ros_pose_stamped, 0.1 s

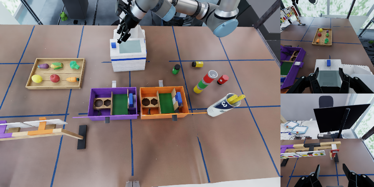R 651 -742 290, 59 0 -81, 0 -100 0, 80. L 217 -64 239, 2 -58 -82, -100 -3 0, 75. Camera 850 -8 793, -43 7 -90, 7 100 5
right_pose: {position: {x: 0.6505, y: -0.7422, z: 0.2897}, orientation: {x: 0.951, y: -0.002, z: 0.310, w: 0.001}}
right_gripper: {position: 0.0798}
left_pose: {position: {x: 0.2171, y: -0.0641, z: 0.2387}, orientation: {x: 0.683, y: -0.665, z: 0.217, w: 0.210}}
left_gripper: {position: 0.0750}

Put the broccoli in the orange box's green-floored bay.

right_gripper: {position: 0.0797}
left_pose: {position: {x: 0.2170, y: -0.0624, z: 0.2436}, orientation: {x: 0.682, y: -0.666, z: 0.218, w: 0.211}}
